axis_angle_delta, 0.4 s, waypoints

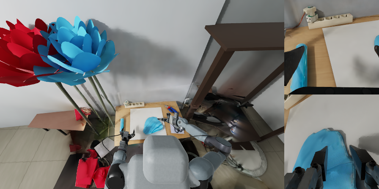R 570 -101 35, 44 66 -61, 23 -74 -63, 35. L 414 218 141, 95 -13 -29, -15 -99 -2, 101. Camera -70 75 1249, 64 1 -77, 1 -100 -1

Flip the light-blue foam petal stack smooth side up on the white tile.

right position: -0.2 0.0 -1.5; rotation: -0.42 0.88 0.22 0.4; gripper: 3.7
